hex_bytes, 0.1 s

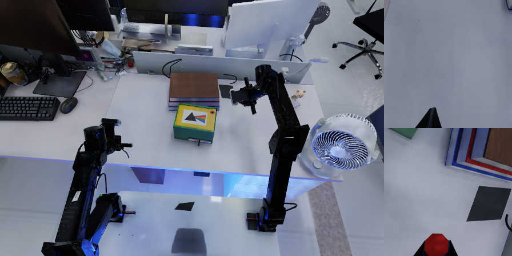R 251 786 635, -32 89 32, -19 -40 90, 16. L -291 776 416, 4 71 70, 100 1 -6, 0. Camera 932, 2 85 52, 100 -2 0

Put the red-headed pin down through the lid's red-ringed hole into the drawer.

89A8047D57F98A3888FFF800800800800800800FFF
